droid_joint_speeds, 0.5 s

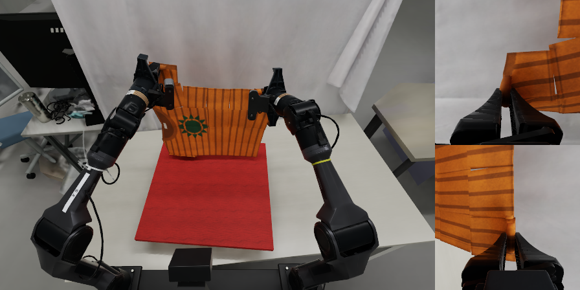R joints 15 89 -105 -4 45 -79, 450 -191 459, 90 17 -40, 41 -2 91, 11. L joints -26 93 -106 43 24 60, 467 132 540, 98 -18 2, 5 17 -98, 11. Camera -100 -50 889, 63 1 -78, -1 -100 -3

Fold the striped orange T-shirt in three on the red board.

[0.13, -0.33, 0.43, -0.12, 0.08, 0.19, 1.00, -0.15, -0.28, 0.17, -0.28, 0.50, 0.20, 1.00]
